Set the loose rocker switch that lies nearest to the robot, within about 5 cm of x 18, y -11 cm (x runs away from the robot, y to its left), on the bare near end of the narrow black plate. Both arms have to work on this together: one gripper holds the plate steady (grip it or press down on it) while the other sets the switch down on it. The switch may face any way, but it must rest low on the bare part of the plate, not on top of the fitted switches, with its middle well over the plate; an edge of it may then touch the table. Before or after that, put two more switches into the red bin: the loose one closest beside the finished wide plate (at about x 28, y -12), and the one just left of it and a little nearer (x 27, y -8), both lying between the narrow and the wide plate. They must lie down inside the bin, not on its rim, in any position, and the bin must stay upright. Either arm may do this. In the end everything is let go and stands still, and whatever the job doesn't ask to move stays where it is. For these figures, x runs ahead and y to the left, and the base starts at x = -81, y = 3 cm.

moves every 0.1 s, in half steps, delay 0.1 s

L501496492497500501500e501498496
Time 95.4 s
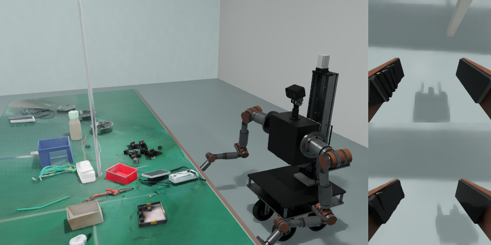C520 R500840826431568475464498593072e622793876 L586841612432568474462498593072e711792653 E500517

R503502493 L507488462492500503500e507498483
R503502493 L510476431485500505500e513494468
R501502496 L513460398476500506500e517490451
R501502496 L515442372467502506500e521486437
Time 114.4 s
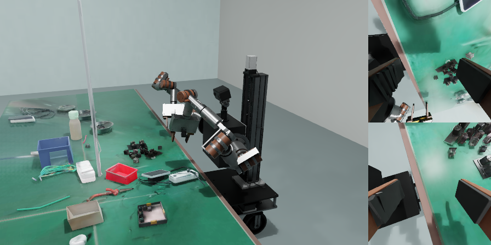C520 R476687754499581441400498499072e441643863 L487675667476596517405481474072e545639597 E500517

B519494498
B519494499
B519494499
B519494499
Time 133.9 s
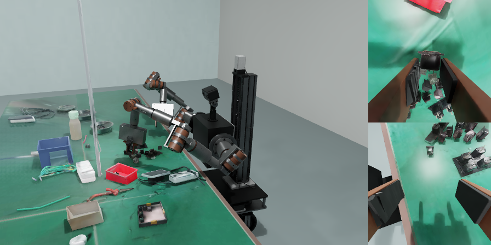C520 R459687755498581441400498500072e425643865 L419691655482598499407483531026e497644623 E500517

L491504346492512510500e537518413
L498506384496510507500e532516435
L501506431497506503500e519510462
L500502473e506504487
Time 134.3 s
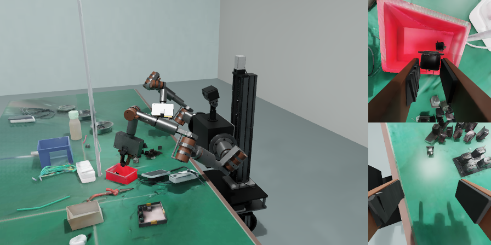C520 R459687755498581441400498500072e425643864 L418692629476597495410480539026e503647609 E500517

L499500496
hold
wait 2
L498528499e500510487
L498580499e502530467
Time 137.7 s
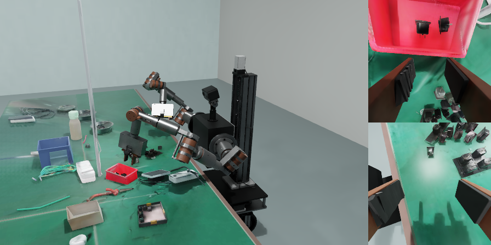C520 R459687754499581441400498500072e425643864 L427695655483598507415481550040e503646611 E500517

L621508721518538472500e472484566
L593506640511526480500e481490546
L537504552503510492500e492498516
L508502509
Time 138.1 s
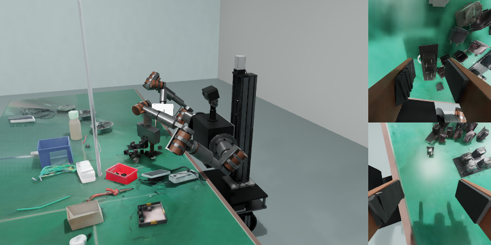C520 R459687755498581441400498500072e425643864 L445696688500598518424488564040e499644621 E500517

hold
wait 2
R499502491e500498487
R493504464506500500500e502496454
R489512436515502499500e506494411
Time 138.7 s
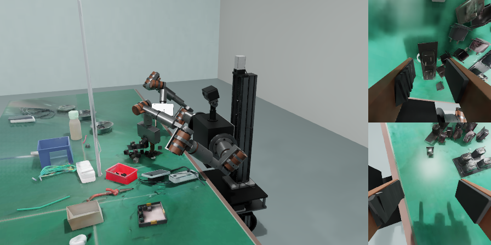C520 R458687752498582442400498500072e426643859 L445696688500598518424488564040e498644621 E500517

R490524413520502498500e510498379
R495536399522500497500e517506363
R502546402524502497500e526512361
R509548413521502499500e532518374
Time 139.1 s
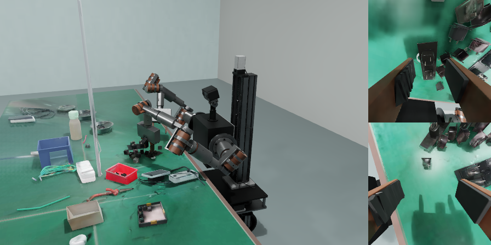C520 R456693732499590456400500502072e428643836 L445696688500598518424488564040e498644621 E500517

R513542433517500499500e530520400
R511530459511500499500e520514439
R505514485e508506475
R501504496
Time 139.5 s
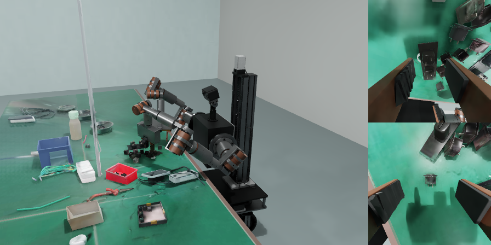C520 R458699723500593464400500502072e433646820 L445696687499598518424488564040e498644621 E500517

hold
hold
hold
R500506500500500500464 L502506501500496500500
R498512499501500498464 L506512502500494500500
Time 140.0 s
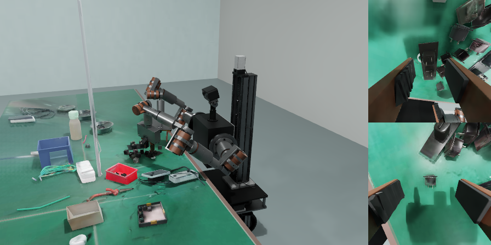C520 R458700723500593464400500502053e432646820 L445697688500598518423488563040e498644621 E500517

R496512499501500498484 L506510502502494501500
R499512497 L503510503
R501512498 L501512503
R501512498 L501512503
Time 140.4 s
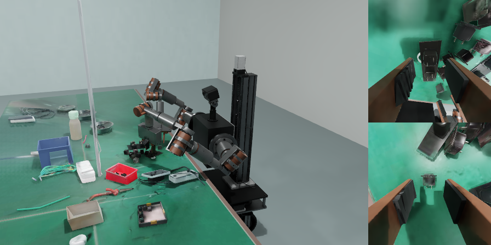C520 R457702722500593464400501502039e432647820 L446699688499598518422488561040e499644619 E500517

R499508497 L502510501
R499508497 L502508501
R501508498 L499508502
R501508498 L499508502
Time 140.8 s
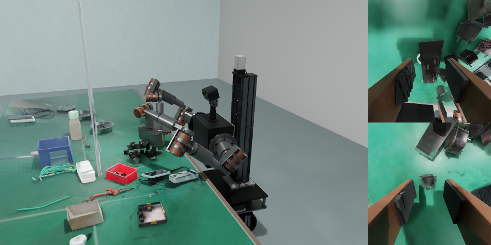C520 R457704722500593464400501502038e431648819 L446701688499598519422487561040e499645619 E500517

R501506496 L500508500
R501506498 L500506500
R501506498 L500506500
R501504498 L499504502
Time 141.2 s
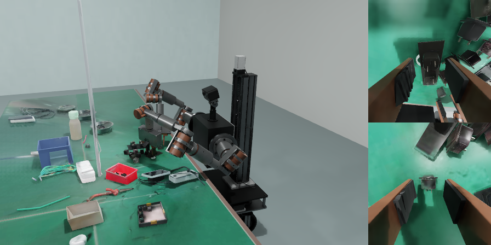C520 R457705722500593464400501502038e431649819 L446702689499598519422487561040e498646618 E500517

R499504497 L501504503
R498504499 L502504501
R500504500 L500506500
R501504498 L500506500
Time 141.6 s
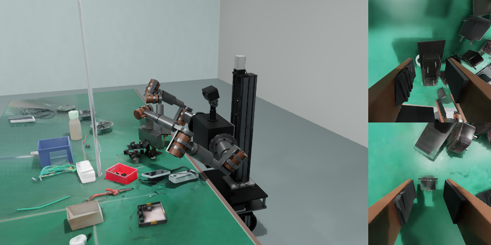C520 R457706721500593464400501502038e431649818 L446703689499598519422487561040e498646618 E500517

R501506498 L500506500
R501506498 L500504500
R501504498 L499504502
R501504498 L499506502
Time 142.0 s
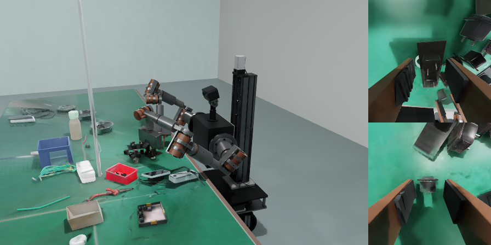C520 R457707721500593464400501502038e431649818 L446704689499598519422487561040e498646618 E500517

R501504498 L500504500
hold
hold
hold
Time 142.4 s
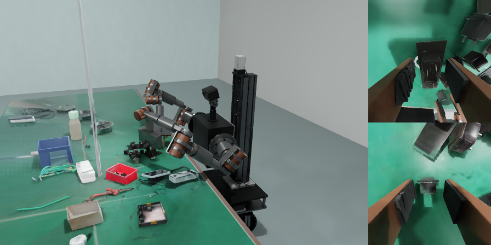C520 R457707721500593464400501502038e431650818 L446705689499598519422487561040e498646618 E500517

hold
R500500500500500500495 L500500500500500500495
R500500500500500500495 L500500500500500500495
R500500500500500500492 L500500500500500500492
R500500500500500500492 L500500500500500500492
R500500500500500500492 L500500500500500500492
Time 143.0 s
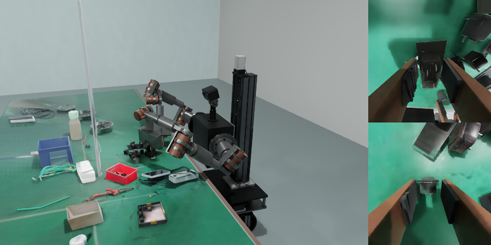C520 R457708721500593464400501502029e431650818 L446705689499598519422487561029e498646618 E500517

R500500500500500500492 L500500500500500500492
R500500500500500500492 L500500500500500500492
R500500500500500500495 L500500500500500500495
R500500500500500500495 L500500500500500500495
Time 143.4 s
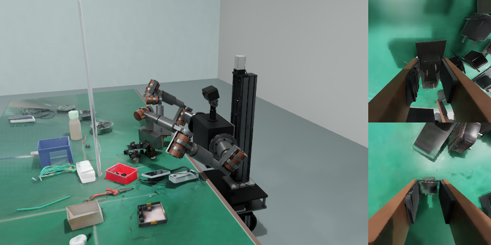C520 R457708721500593464400501502026e431650818 L446705689499598519422487561026e498646618 E500517

R500500500500500500506 L500500500500500500506
hold
hold
hold
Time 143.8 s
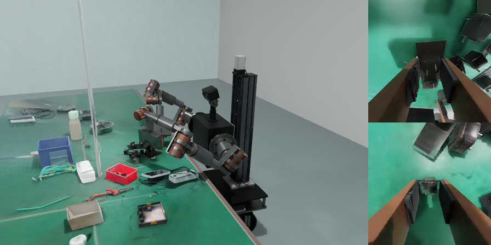C520 R457708721500593464400501502026e431649818 L446705689499598519422487561026e498646618 E500517

R500482500e506492500
R500448500e517480499
R502440501e519478500
R503468499e511488499
R501492498
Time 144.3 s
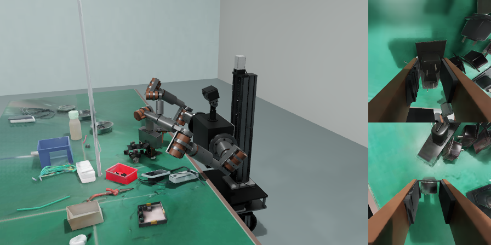C520 R457699720500593464400501502026e433647818 L446705689499598519422487561026e498646618 E500517

R500500500
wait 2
R501500492500506500500e508498490
R499500470501520504500e528494467
R500500448502536507500e553492442
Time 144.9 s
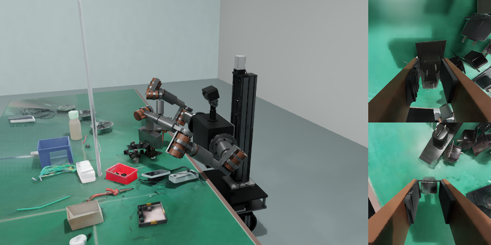C520 R457699717497593464400500509026e437646814 L446705689499598519422487561026e498646618 E500517

R506500437501546509500e572494427
R510500436498548512500e577496426
R511500447496540511500e570500441
R511502468496524507500e545502464
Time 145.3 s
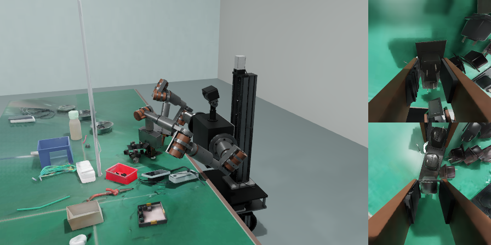C520 R458699705479592468409494542026e449645802 L446705689499598519422487561026e498646618 E500517

R506502487499510504500e517500487
hold
hold
hold
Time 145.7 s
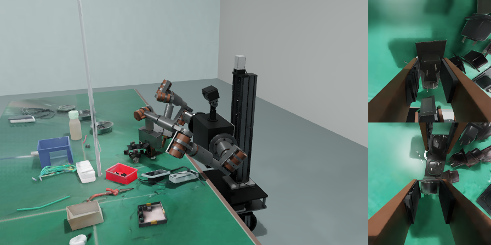C520 R459699703476592468412493546026e453645799 L446705689499598519422487561026e498646618 E500517

hold
R497506501
R497512501
R497512501501500498500
R497510501
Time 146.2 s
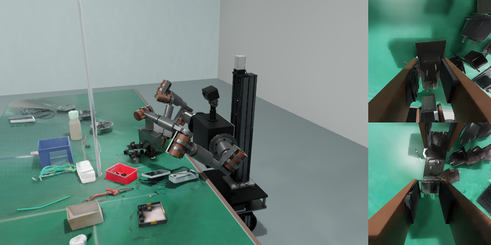C520 R458701704476592469412493547026e452646799 L446705689499598519422487561026e498646618 E500517

R497508501
R499508502
R500508500
R500508500
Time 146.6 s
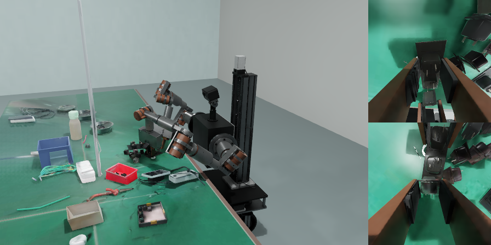C520 R458702704476592469412493546026e451647799 L446705689499598519422487561026e498646618 E500517

R500508500e488512498
R500508500e488512498
R500506500
R500504500
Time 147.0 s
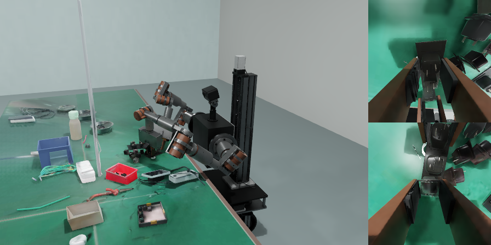C520 R458704704476592469412493546026e450648798 L446705689499598519422487561026e498646618 E500517

R500504500
R500506500
R500506500
R500506500
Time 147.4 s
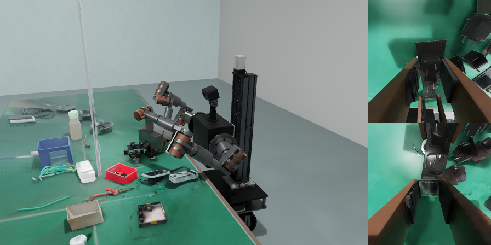C520 R458705704476592469412493546026e450648798 L446705689499598519422487561026e498646618 E500517

R500506500
R500504500
R500504500e490510499
R500506500e488512498
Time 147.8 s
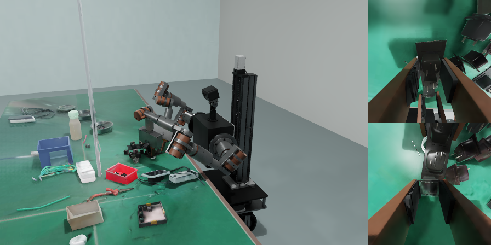C520 R458706704476592468412493547026e449649798 L446705689499598519422487561026e498646618 E500517

R500504500
hold
hold
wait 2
R500502500500498500514
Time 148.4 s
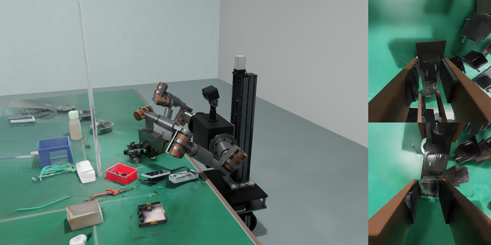C520 R458706704476592468412493547026e448650798 L446705689499598519422487561026e498646618 E500517

R500502500500498500509
hold
hold
hold
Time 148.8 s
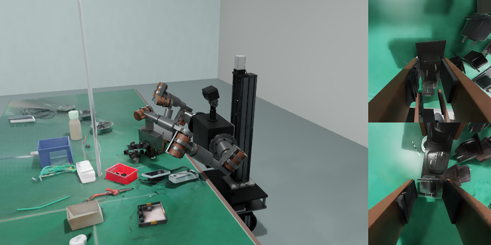C520 R458706704477592469412493546035e448650798 L446705689499598519422487561026e498646618 E500517

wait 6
R506474508e506486506
R517428525500502500500e520464517
R523418526e524460518
R513454513e513478511
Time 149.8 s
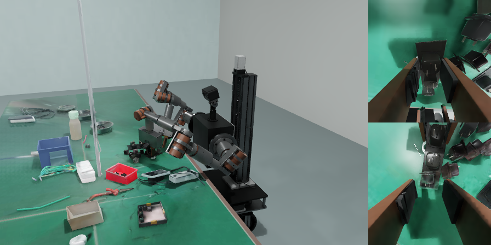C520 R460696708476592469412493547035e450647800 L446705689499598519422487561026e498646618 E500517

R504488501
hold
hold
hold
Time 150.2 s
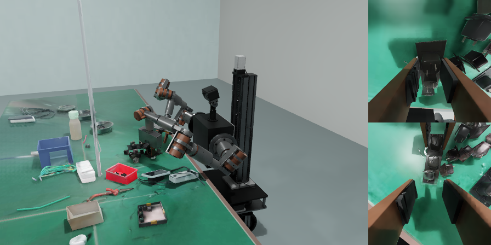C520 R461694708476592468412493547035e451644801 L446705689499598519422487561026e498646618 E500517

L500500500500500500514
L500500500500500500510
hold
hold
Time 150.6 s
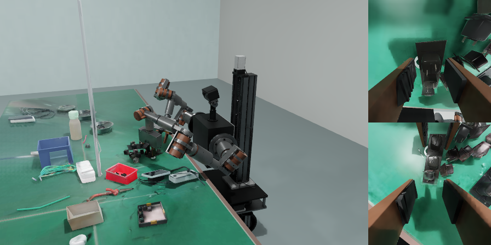C520 R461694708476592468412493547035e451644801 L446705689499598519422487561037e498646618 E500517

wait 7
L499474496e504490506
L501426485e514474515
L501414485e518470516
L500454494e510484509
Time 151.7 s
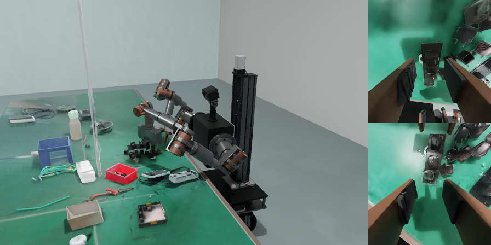C520 R461694708476592468412493547035e451644801 L446693686498598519421487560037e499643620 E500517

L500490500
hold
hold
hold
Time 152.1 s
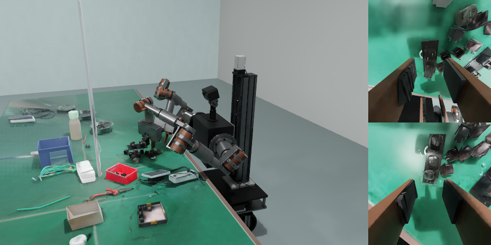C520 R461694708476592468412493547035e451644801 L446692687498598519421487560037e500642620 E500517

hold
hold
hold
hold
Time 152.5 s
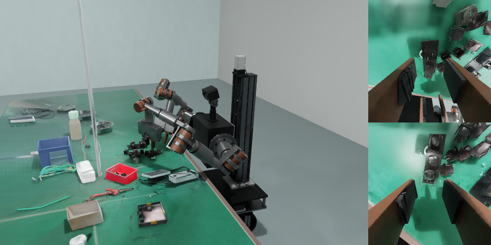C520 R461694708476592468412493547035e451644801 L446692687498598519421487560037e500642620 E500517

hold
hold
hold
hold
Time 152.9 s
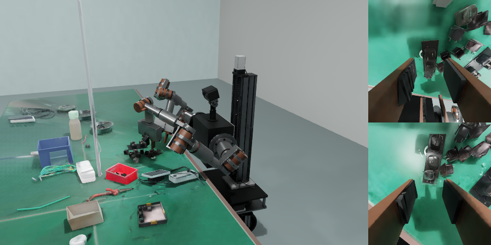C520 R461694708476592468412493547035e451644801 L446692687498598519421487560037e500642620 E500517

hold
hold
hold
hold
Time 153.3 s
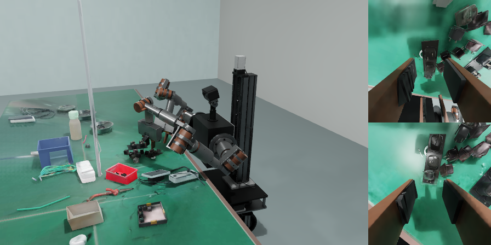C520 R461694708476592468412493547035e451644801 L446692687498598519421487560037e500642620 E500517

done
